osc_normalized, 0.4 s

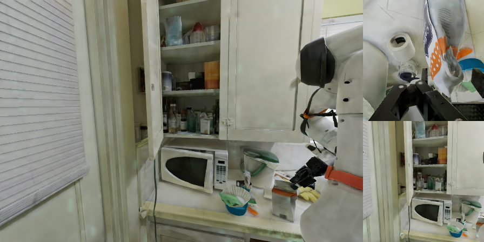R 253 -408 166, 54 24 -81, -38 92 2, 62. Camera 14 369 550, 85 -51 -11, -52 -86 -1

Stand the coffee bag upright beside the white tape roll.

[0.002, -0.002, -0.001, 0.000, 0.000, 0.000, -0.41]
